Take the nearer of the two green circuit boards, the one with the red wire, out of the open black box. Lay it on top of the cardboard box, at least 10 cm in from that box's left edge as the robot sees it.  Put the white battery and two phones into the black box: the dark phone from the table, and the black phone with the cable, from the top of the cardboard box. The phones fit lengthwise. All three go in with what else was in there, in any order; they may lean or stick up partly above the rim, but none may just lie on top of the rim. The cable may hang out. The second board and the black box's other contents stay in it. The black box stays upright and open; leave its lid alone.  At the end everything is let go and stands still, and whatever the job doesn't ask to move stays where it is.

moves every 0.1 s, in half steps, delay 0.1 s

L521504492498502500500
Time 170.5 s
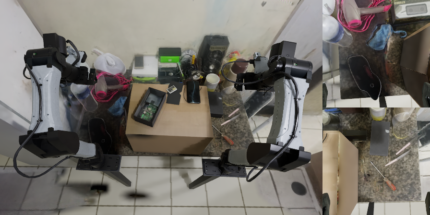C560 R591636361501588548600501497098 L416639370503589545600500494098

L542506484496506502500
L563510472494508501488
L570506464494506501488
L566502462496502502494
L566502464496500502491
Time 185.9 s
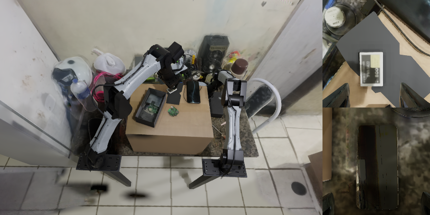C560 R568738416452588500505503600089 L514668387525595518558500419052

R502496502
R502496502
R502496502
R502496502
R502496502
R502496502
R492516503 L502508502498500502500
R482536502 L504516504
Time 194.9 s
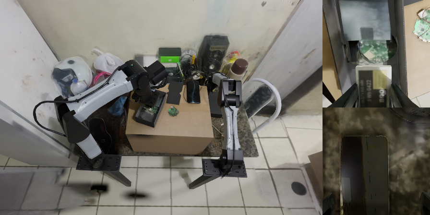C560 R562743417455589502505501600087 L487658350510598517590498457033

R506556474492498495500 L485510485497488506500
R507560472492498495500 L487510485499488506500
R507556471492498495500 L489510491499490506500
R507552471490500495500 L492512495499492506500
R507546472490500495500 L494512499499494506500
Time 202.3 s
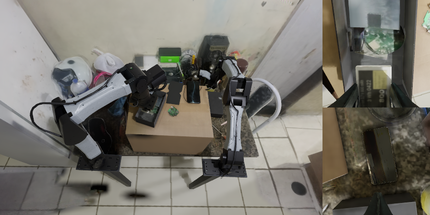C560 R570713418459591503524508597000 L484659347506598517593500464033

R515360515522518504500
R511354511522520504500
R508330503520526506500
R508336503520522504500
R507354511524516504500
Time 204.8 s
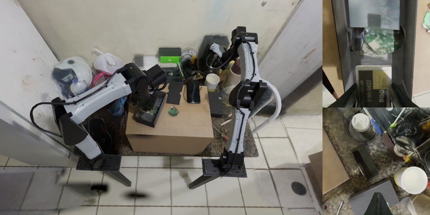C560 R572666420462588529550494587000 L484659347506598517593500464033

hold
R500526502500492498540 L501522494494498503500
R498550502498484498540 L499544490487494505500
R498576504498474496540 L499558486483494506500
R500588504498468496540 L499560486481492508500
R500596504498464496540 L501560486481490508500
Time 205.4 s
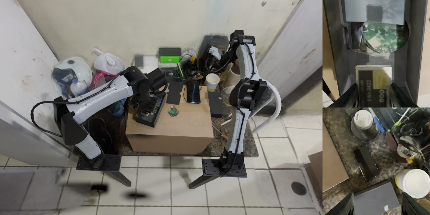C560 R571672420460588526543493590058 L483664346504599513593501464033

R499608506496464498525 L503554492483492506500
R497628506492462497510 L501550494487492505500
R498642504490462497500 L500542498489494505500
R498614502490472497500 L500532498491494505500
R496608500492470497500 L500530500494494503500
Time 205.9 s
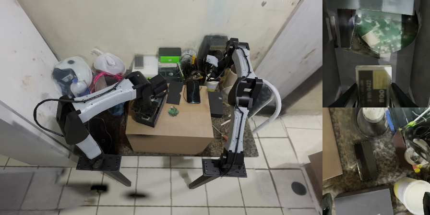C560 R571688421457589517522493597093 L484671344502600507594500466033

R494608501494468497500 L500534502496494504500
R494620503494464497500 L498536500495496506500
R490626503494472497500 L498526500496496504500
R486624501492480499500 L498520502496496504500
R486608497492488499500 L498514502496496504500
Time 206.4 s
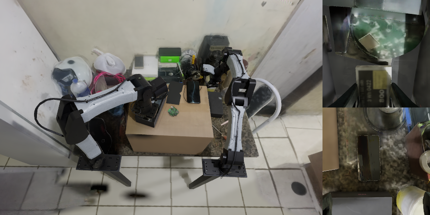C560 R571703422457590509508493599093 L484675344502600506594500466033

R483618490488492499500 L498514502496496504500
R477628486484494500500 L498512502496496504500
R474626481482494500500 L498512502496496504500
R470632477482494500500 L500512502496496504514
R466632479484496499500 L500510500498498504512
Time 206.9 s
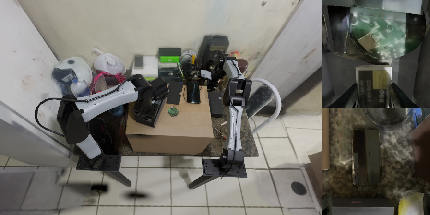C560 R571717423456590508506494600093 L484676344502600506594500467035

R468620477484496499500 L498506502498498502508
R470612473482496498500 L500484502
R474604475482498498500 L500466504
R480584480486498499500 L503436508508498497500
R483564486490500499500 L509414513519500490500
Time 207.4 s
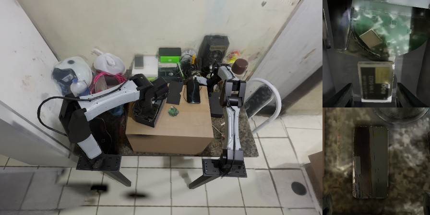C560 R567731421456590503504499600093 L483675343499600503594502467045

R486542495 L497404514525500486500
R486536495 L482396516532498483500
R487536493494498497500 L474390518536498481500
R487536493494498497500 L454404524532498481516
R487534491 L433424530528498481516
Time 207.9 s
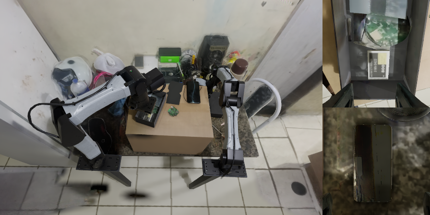C560 R567734421456590501504500600093 L482660345507599514595498469048

R493526493 L417440532522498482508
R500512498 L438460520517504488500
R504506498 L444470517513508489512
R504502500 L440474518511510487512
R504500500 L426468521514508483506
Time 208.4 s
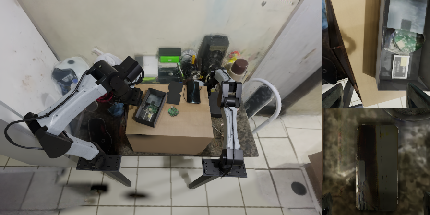C560 R565738420456590499503503600093 L466651351516595525596490476071

L449468509513510485500
L451468507513514485513
L445472513513512485513
L432470518516512483506
L457472508515516485500
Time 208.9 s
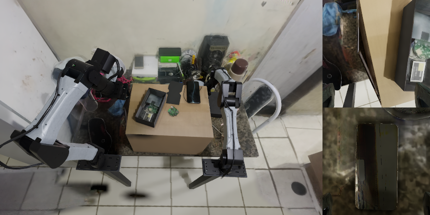C560 R565738420457590499503502600093 L451646356524592532596482480083

L465472505515518487511
L469474505513516487511
L465474509513514487505
L472472503513514489500
L480472502513514489500
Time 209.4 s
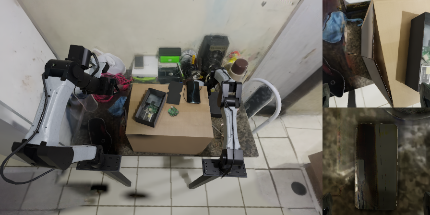C560 R565738420457590499503502600093 L442644359531588536594475478093

L490472501513514493500
L494472503513514493505
L494472503513512495505
L491472505513510495500
L491472505513510495500
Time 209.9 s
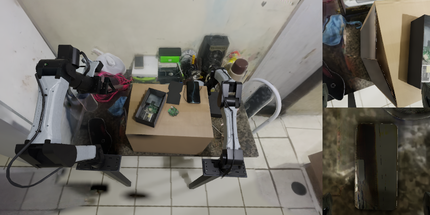C560 R565738420457590499503502600093 L438643360536586537593471476097

L491472505513508495500
L493474505512508497500
L498474502510508499500
L502476500510508499500
R500496502 L504478500510508499500
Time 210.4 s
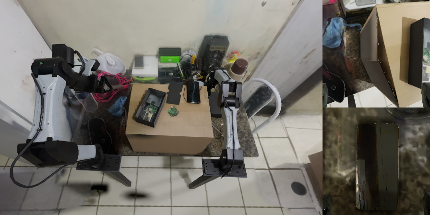C560 R565738420457590499503503600093 L436642361538584538592469475097

R500496502 L504478500510506499500
R500496502 L502480500510506501500
L502480500508506501500
R500496502 L502482500508506501500
R500496502 L502488500506504501500
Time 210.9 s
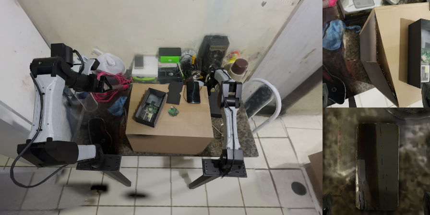C560 R565738420457590499503503600093 L436640361539583539591470473097

R500496502 L500494500
R500496502
R500496502
hold
hold
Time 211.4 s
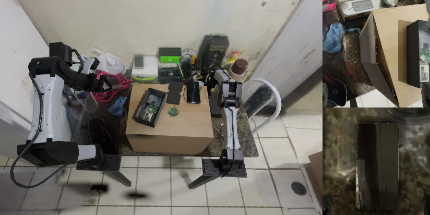C560 R565738420457590499503503600093 L436639361540583540591471471097

R500496504
R492516503
R486536505
R478558502
R469582491496502502500
R461600482492502501500
R458602474488504501500
R467582469486504501500
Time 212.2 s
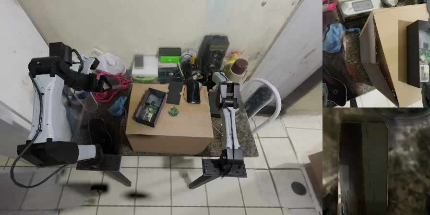C560 R562747424457590505504496600093 L436639361540583540591471471097

R479570470486502501500
R488564473488502501500
R492558479490502501500
R491548485494502501500
R491532493
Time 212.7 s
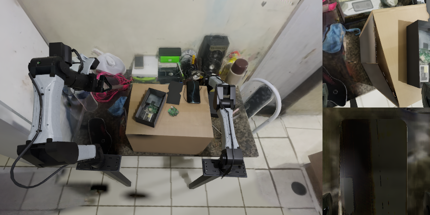C560 R560754421457590501505501600093 L436639361540583540591471471097

R491524493
R491524489
R491524489
R491524487
R491524487
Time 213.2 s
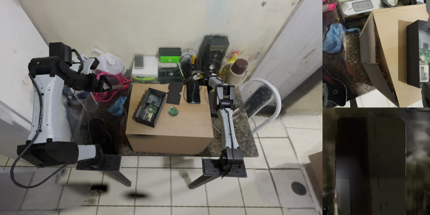C560 R560755422457590502505500600093 L436639361540583540591471471097

R491522487494500501492
R491520487494500501492
R493512493496500500484
R495512491496498500484
R497512492496498498484
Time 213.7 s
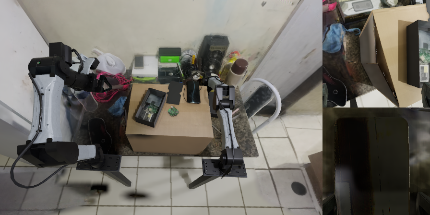C560 R559756422456590502506501600076 L436639361540583540591471471097

R501512490498498498484
R503512492498500498484
R503512488496500498492
R503512488496500498492
R503504488496500498492
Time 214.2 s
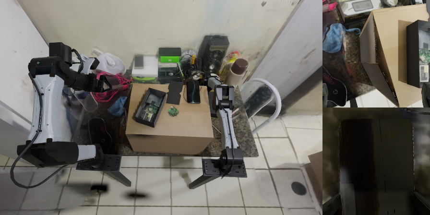C560 R559756422456590502505501600070 L436639361540583540591471471097

R503496490
R503484490
R503474490
R503462494
R504452500
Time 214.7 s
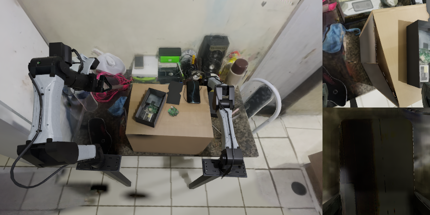C560 R559756420456590501505502600070 L436639361540583540591471471097

R504454504
R505454509
R505454513
R505454513
R505454514
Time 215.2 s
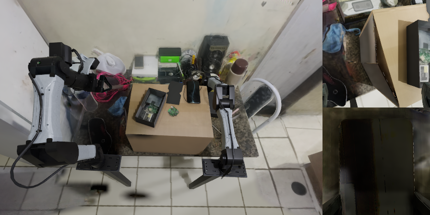C560 R559756419456590499505504600070 L436639361540583540591471471097

R505456514506500499490
R504456520508500499490
R506458525510500499490
R502460526510500501490
R498464524510500503490
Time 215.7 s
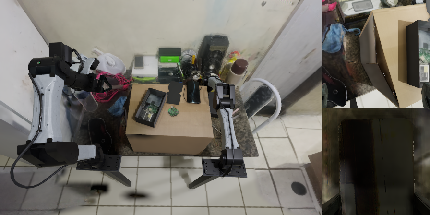C560 R560754418458591497505505600070 L436639361540583540591471471097

R496474520508500505490
R497484514506500505490
R497494508
R497496508
R497496506
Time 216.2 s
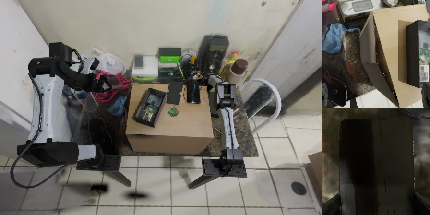C560 R560751419458591499505503600070 L436639361540583540591471471097

R497496506
R499496506
R502498504
R502498504
R502500504
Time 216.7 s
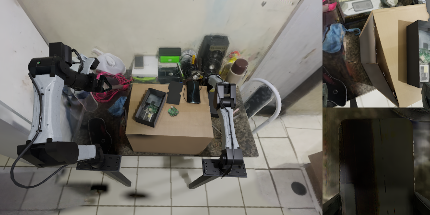C560 R559751420457590500505503600070 L436639361540583540591471471097

R502500502
hold
R502504498
R502504498
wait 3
R500478498
R502452500
R504420502
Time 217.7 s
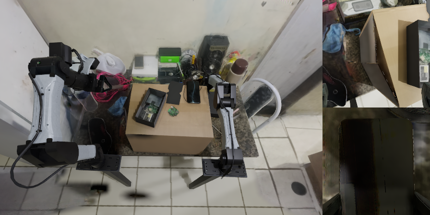C560 R559750420457590500505502600070 L436639361540583540591471471097

R507396507
R517380510504506500490
R527374513506514499490
R543368508504524498490
R555372495498530500490
